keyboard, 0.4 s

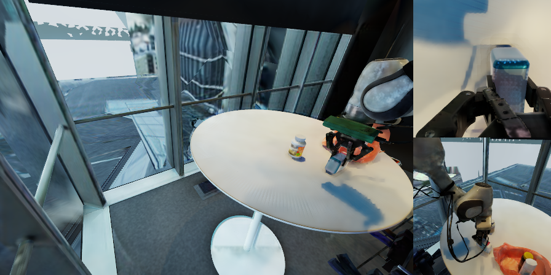R 506 375 500, 3 100 1, -51 0 86, 37. Camera 427, 1 50 87, 100 -2 0

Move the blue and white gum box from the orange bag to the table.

> f1 x37
